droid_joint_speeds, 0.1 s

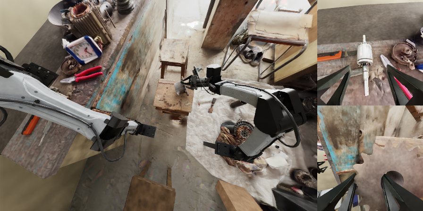R joints 31 122 76 10 -53 51, 372 71 112, 1 93 -36, 16 -35 -92, 55. L joints 73 82 123 -82 -6 -6, 77 615 433, 13 74 -66, 99 -16 1, 80. Camera 19 104 683, 26 17 -95, 23 -97 -11

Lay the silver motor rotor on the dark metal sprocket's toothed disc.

[0.00, 0.00, 0.00, 0.00, 0.00, 0.00, 0.84, -0.04, 0.05, 0.07, -0.04, -0.07, -0.02, 0.18]
